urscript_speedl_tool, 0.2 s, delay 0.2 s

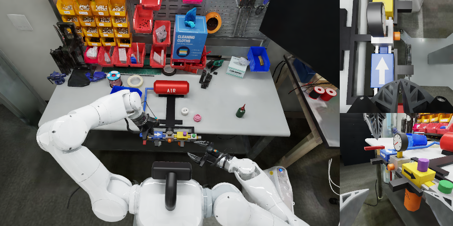R 131 1006 456, -83 26 50, 52 0 86, 69. L -85 968 512, 31 95 -1, -3 0 -100, 0. Camera 1061, 1 83 56, 100 -1 0

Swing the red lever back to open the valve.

speedl(in_tool([0.000, 0.000, 0.000, 0.00, 0.00, 0.00]), a=5) # right
rq_move(21) # right
speedl(in_tool([-0.015, 0.005, 0.022, 0.01, -0.01, 0.00]), a=5) # left
rq_move(254) # left
